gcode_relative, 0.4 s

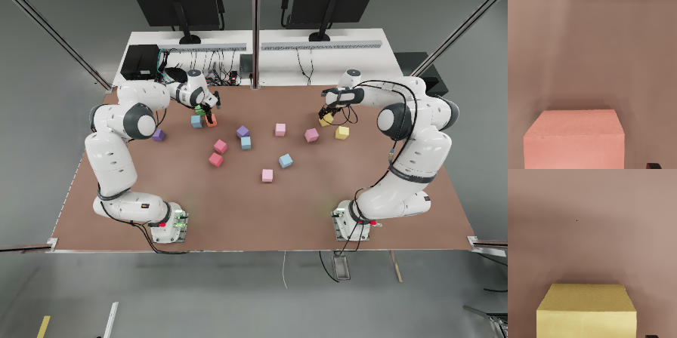R 644 -486 57, -1 1 -100, 29 -96 -1, 85. L 645 326 56, -2 1 -100, -98 -21 2, 86. Camera -110 30 1031, 36 0 -93, -1 -100 0

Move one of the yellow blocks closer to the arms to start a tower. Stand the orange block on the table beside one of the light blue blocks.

T1 G91 G1 X-0.6 Y-0.7 Z-13.2 A0.1 B0.2 C0.2 S46.1
T2 G91 G1 X-0.3 Y0.7 Z-13.8 A0.0 B-0.3 C0.0 S45.8
